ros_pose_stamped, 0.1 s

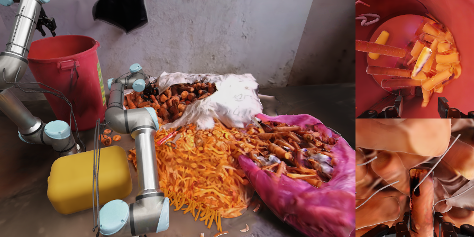R 661 365 117, 39 -4 -92, 86 -36 37, 38. L 180 666 614, 20 20 -96, -71 71 0, 56. Camera -88 -784 982, 52 61 -61, 76 -65 0
right_pose: {position: {x: 0.6608, y: 0.3652, z: 0.1173}, orientation: {x: 0.809, y: 0.553, z: 0.152, w: 0.126}}
right_gripper: {position: 0.0382}
left_pose: {position: {x: 0.1799, y: 0.6662, z: 0.6141}, orientation: {x: -0.379, y: 0.914, z: 0.056, w: 0.133}}
left_gripper: {position: 0.0555}

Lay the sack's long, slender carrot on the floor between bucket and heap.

right_pose: {position: {x: 0.6577, y: 0.3662, z: 0.1409}, orientation: {x: 0.809, y: 0.553, z: 0.153, w: 0.126}}
right_gripper: {position: 0.0000}
left_pose: {position: {x: 0.1800, y: 0.6663, z: 0.6140}, orientation: {x: -0.379, y: 0.914, z: 0.056, w: 0.133}}
left_gripper: {position: 0.0560}
